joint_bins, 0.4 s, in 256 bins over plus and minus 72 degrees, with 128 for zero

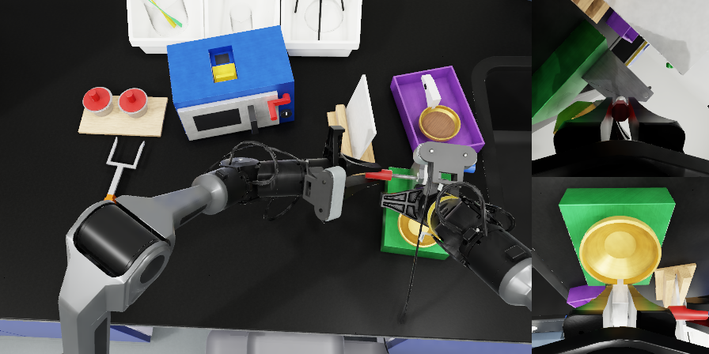R joints 28 81 -43 -29 34 57, 305 -203 98, 54 -4 -84, 11 99 3, 16. L joints -34 122 -69 64 -49 10, 342 -116 105, 19 -95 -25, 67 -6 74, 15. Camera 0 3 845, 41 7 -91, 5 -100 -5

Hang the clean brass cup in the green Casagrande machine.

128 128 128 127 128 129 0 128 128 128 128 128 128 0
